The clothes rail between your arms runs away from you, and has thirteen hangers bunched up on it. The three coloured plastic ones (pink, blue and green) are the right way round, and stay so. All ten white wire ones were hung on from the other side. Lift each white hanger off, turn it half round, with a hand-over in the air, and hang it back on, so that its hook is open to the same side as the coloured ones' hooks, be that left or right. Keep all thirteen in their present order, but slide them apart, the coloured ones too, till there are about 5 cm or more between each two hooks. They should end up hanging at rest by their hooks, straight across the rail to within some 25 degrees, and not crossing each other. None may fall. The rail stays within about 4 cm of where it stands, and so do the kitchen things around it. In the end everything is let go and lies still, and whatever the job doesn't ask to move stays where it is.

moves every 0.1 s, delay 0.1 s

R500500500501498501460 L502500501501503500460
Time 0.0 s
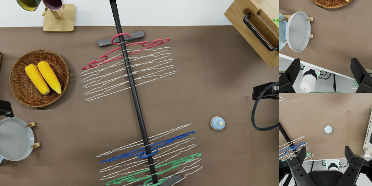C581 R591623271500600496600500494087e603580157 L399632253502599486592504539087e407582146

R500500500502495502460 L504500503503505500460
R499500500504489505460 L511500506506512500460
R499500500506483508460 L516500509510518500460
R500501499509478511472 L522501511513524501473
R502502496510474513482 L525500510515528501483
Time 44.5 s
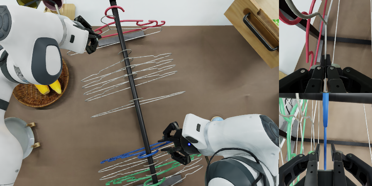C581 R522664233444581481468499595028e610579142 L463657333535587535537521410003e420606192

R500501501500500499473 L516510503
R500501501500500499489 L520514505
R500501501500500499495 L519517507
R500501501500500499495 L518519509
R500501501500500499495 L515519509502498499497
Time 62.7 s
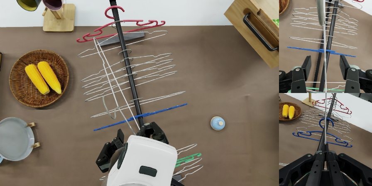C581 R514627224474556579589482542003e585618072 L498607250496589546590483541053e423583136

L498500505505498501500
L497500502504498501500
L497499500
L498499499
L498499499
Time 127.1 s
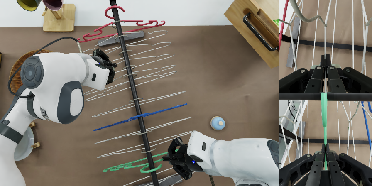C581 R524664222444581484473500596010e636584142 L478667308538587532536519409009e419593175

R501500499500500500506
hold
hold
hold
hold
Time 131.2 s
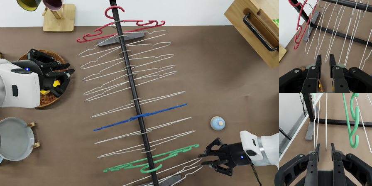C581 R562683217427564474466500594028e659599133 L451624291534585540558515420017e411583147

R497508503
R500506504
R501505505
R501505505
R501505505
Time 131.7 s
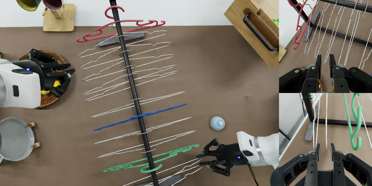C581 R561684217427564474466500594028e659599134 L452624291534585540558515420017e411583147

R501504504
R500503502
R500502501
hold
hold
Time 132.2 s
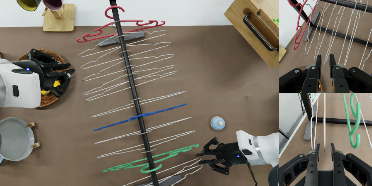C581 R561686217428564475467500594028e657598135 L452624291534585540558515420017e411583147

hold
R500498501
R500498501
R500498501
R500498501
R500498501
hold
R500498500500500500472
R500499500500500500472
R500499499500500500474
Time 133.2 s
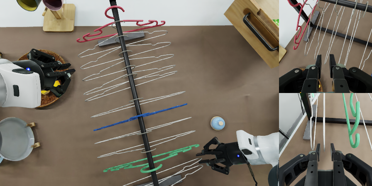C581 R561686218428565475467500594019e657597135 L452624291534585540558515420017e411583147

R500499499500500500489
hold
hold
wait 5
R501495499
R502491500
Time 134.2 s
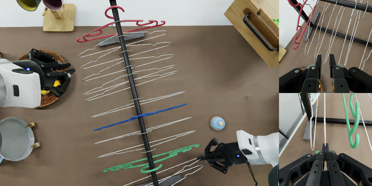C581 R561685218428564475467500594003e657597135 L452624291534585540558515420017e411583147

R503487500
R504485500
R505484498
R506484497
R506488497
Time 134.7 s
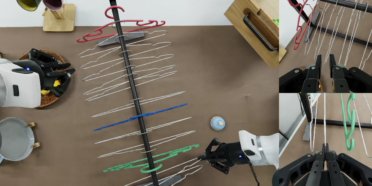C581 R561681219428565476467498594003e658598133 L452624291534585540558515420017e411583147

R505492497
R504496497
R504498496497500499497
R504499496497500499497
R504499498
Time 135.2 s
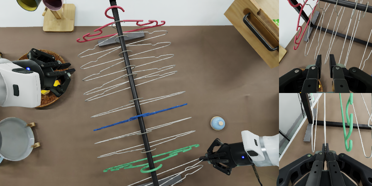C581 R561679218427564476467498594003e658598132 L452624291534585540558515420017e411583147

R503499499
R502500500
hold
hold
hold
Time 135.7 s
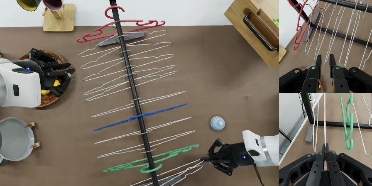C581 R562679218427564475467500594003e658598132 L452624291534585540558515420017e411583147

R506499501 L500499499500500500537
R511496501499501500497 L500499499500500499537
R518491504 L500498497499499499535
R523487507 L500497496499499499522
R531483511 L500495493499497499510
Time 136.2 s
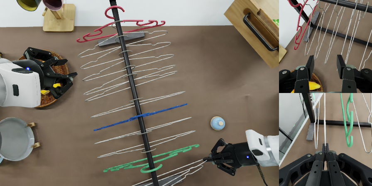C581 R565677218428564474468501595003e658599130 L452624292534585540558515420049e411583147

R536480514 L500493490499496498500
R547477520 L501490485499493498500
R556475524 L501487480499491498500
R566474530 L501484473498489497500
R572473533 L502483468498487497500
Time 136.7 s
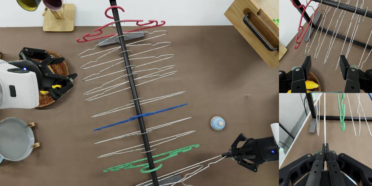C581 R582669224428565475469502595003e659599128 L452620290533584542562514423054e411582145

R575470533502499502497 L502483462497484497500
R574467532502498502497 L503482457497482497500
R569458523502499501497 L504482454497481496500
R564450516502500500497 L505482453497480496500
R541440520502506499497 L504483454496479496500
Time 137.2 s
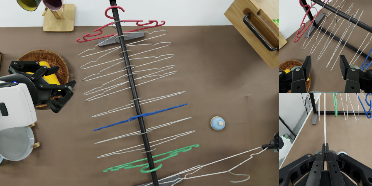C581 R611656233425563477472502596003e661601131 L455611281529583547576509436053e411582136

R521433528502512499497 L504485455496478496500
R492436544501520499497 L504486457496477496500
R471442555500525499497 L504488458497476496500
R454458549500530499497 L506490460497475496500
R445472539500532498497 L509492462497474496500
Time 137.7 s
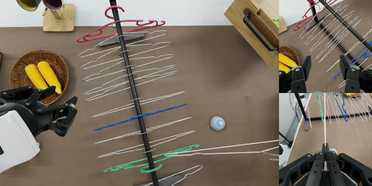C581 R616632244422562494493500600003e658599129 L459602268522583551591502458053e412582124

R433488518501534499497 L516493464497473496500
R424500503502534500497 L522494466497473495500
R417508492504533502497 L530494469497472495500
R413511486506531503497 L535492471496472495500
R413511481507529504497 L541490474496471495500
